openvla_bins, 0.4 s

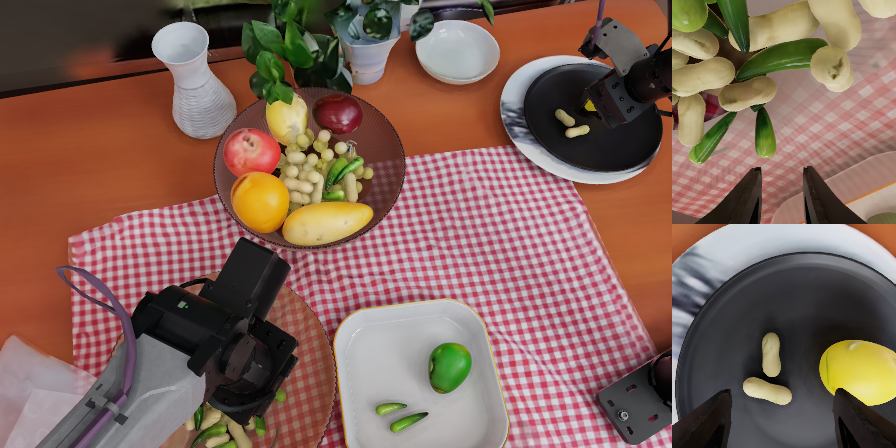R 393 -189 766, -20 1 98, 79 -59 17, 53. L -76 191 614, 21 45 87, 53 -80 29, 21. Camera 698, 0 -42 -91

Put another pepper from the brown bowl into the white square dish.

128 128 128 128 129 128 149 127 139 142 117 123 130 57
